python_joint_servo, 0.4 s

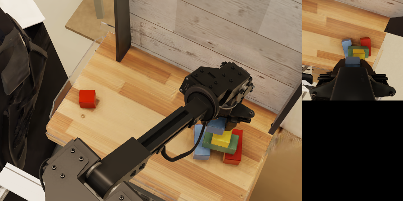R joints -16 4 20 2 65 -31, 287 -74 131, 1 0 -100, 25 -97 0, 29. Camera -15 -110 870, 35 19 -92, 47 -88 0
arm.servo_j([-0.276, 0.072, 0.356, 0.031, 1.137, -0.538])
arm.gripper.move(0.029)

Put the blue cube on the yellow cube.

arm.servo_j([-0.316, 0.092, 0.335, 0.032, 1.133, -0.578])
arm.gripper.move(0.018)
